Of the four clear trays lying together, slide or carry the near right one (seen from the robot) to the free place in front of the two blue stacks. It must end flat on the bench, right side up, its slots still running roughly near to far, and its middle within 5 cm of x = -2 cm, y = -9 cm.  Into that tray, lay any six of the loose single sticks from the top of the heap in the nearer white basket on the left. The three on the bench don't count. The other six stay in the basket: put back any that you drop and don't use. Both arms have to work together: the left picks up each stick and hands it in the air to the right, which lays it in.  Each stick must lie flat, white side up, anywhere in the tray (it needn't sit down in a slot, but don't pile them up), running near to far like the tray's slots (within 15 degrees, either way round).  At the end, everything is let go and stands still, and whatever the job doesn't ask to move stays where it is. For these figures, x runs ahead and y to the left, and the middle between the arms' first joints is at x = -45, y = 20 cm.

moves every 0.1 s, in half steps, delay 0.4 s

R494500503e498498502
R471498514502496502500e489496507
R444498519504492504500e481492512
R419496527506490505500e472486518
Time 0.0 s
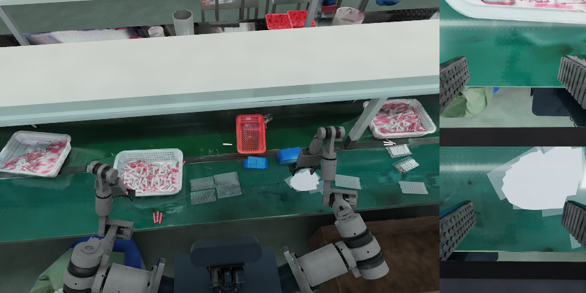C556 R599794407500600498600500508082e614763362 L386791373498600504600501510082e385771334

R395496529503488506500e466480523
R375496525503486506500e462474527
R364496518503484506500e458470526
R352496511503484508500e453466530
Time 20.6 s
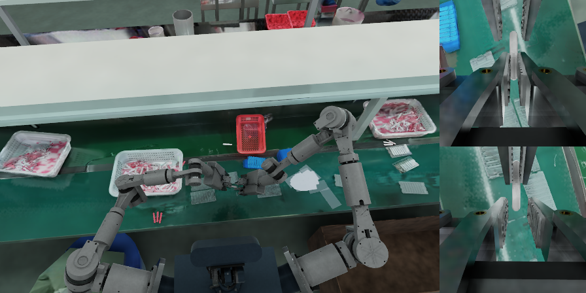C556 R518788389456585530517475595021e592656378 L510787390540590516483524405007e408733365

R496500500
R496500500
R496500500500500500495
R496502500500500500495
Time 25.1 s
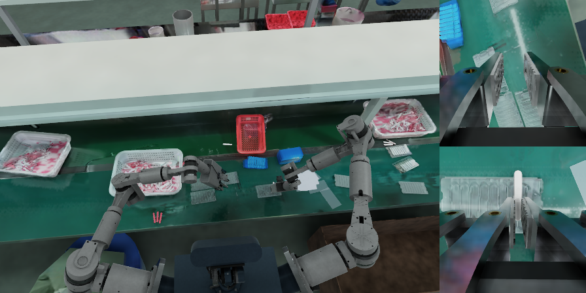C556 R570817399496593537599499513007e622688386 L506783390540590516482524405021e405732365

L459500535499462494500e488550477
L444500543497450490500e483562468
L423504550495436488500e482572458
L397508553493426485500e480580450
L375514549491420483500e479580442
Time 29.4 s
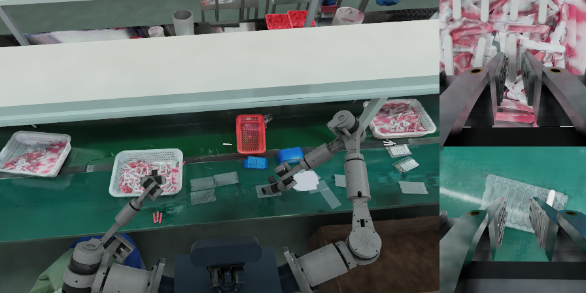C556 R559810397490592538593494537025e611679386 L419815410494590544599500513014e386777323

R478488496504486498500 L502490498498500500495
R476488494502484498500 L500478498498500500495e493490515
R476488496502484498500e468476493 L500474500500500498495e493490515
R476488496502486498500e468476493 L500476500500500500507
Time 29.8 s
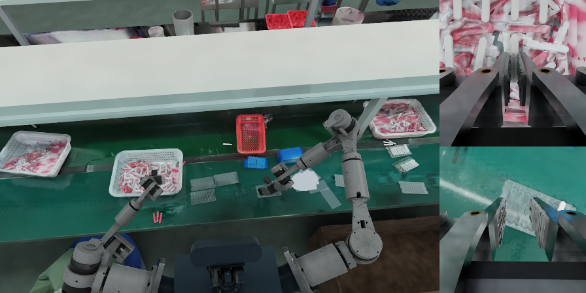C556 R553807395487591538587492548025e606676386 L419815410494590544599500513007e386776323

R476488498504486498500 L504476498500510500500
R476488498504484498500 L508476497502518500500
R476490496502486498500 L506478495502518500500
R478490496502486498500 L506480495500518500500
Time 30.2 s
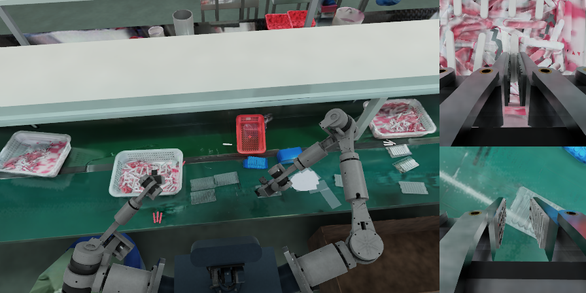C556 R548805394484591539581490557025e603673386 L420812408495591542599500512007e385775325

R476488496504484500500 L506478495500520500500
R476486496504486500500 L506478495500520500500
R478486494504484498500e469472489 L506478495500520500500
R478486496504482498500e469470487 L506478495500520500500
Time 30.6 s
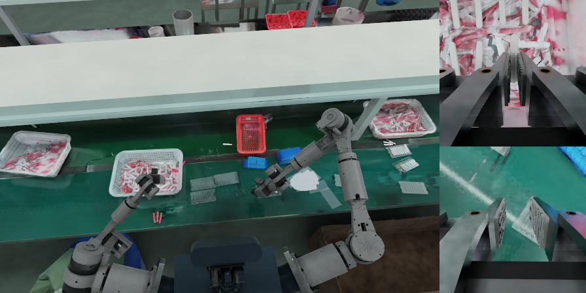C556 R542802393480590538573488567025e598670385 L422807407501590543600500498007e382774327

R478486498504482498500 L506478497500518500500
R480486498504482498500 L506478497500518500500
R480486496504482498500 L508478495500520500500
R480486498504482500500 L506478495502518500500
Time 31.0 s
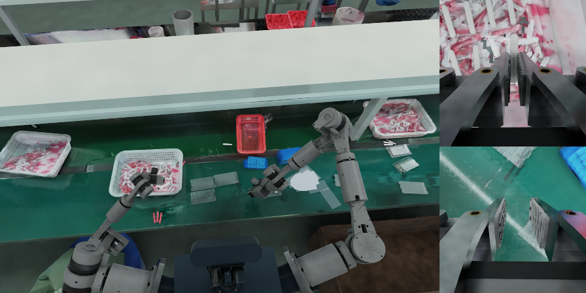C556 R537800392476589538566486574025e595667384 L423803406507590542599500485007e379772328

R480484498504480500500 L506478497502518500500
R482482498506480501500 L506478495500520500500
R484482499506480501500 L506478495500520500500
R482484494504478498500e485470485 L510478497500518500500
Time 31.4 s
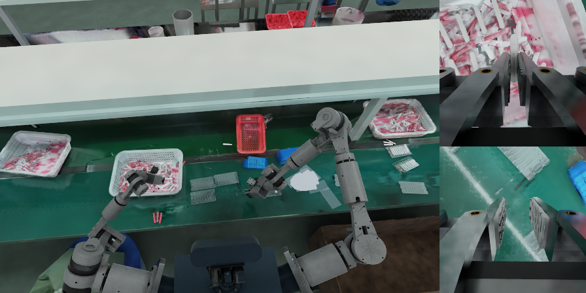C556 R532797391472588537555483582025e593664382 L425798404513590541596500470007e377770330

R482482498504478498500e485468483 L516480499500518500500e507494515
R482480498506476501500 L518480500500518500500e509494515
R482480498506478503500 L516478497500508500500
R482480498504478500500 L516478497
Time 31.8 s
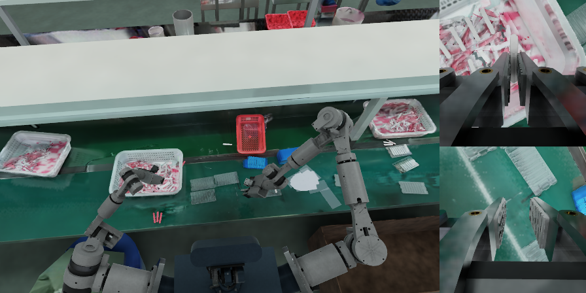C556 R527793390465587535539480590025e592660380 L427793403519590538589500455007e374767332

R484482499504478500500 L518480500
R494490503504488500500 L512490501
R502498502 L504496500
hold
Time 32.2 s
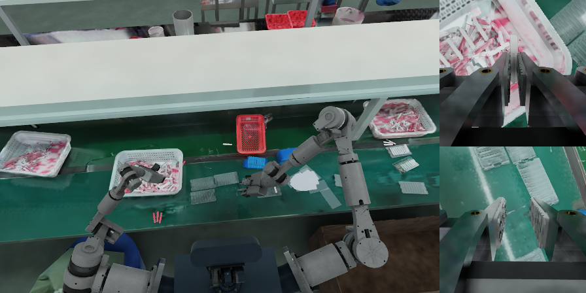C556 R523789389458585531524477594025e592656378 L430789403521591536586500449007e375765335

hold
R504500502
R504500502
hold
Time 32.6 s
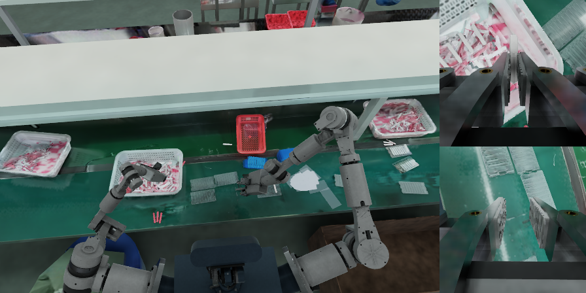C556 R520787389455584530517475595025e592653377 L432787403522590537586501448007e377764337

hold
hold
hold
L524498502502510500500e505496506
L588494506506534501500e521482530
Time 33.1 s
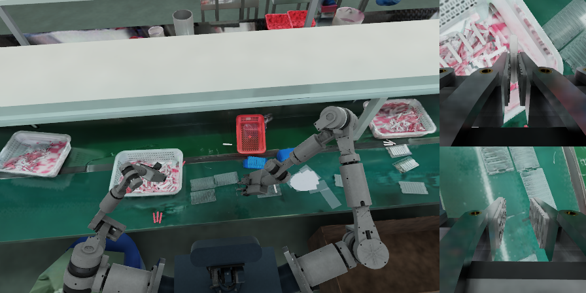C556 R521788389456585530517475595025e592653377 L432787403522590537586500448007e378764338

L660488502510562505500e545462558
L710484488513584509500e570440578
L727486472515594511500e583424585
L717494457517592514500e587412580
L679502453519582514500e584410568
L642508456517570514500e578414553
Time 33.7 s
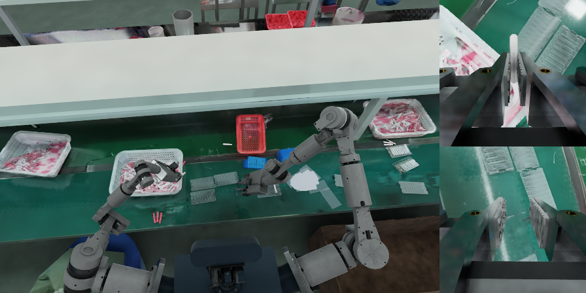C556 R521787389456585530517475595025e592653377 L463785402534589530556507417007e386756348

L597508470515550513500e563430536
L553504487509528509500e540456520
L518502496504510502500e513482507
hold
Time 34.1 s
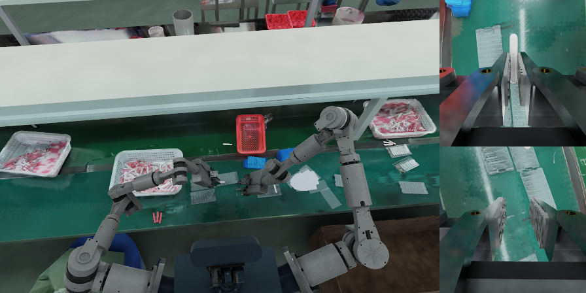C556 R521787389456585530517475595025e592653377 L500786393541589518502519402007e401742361

hold
hold
hold
R496500500500500500496
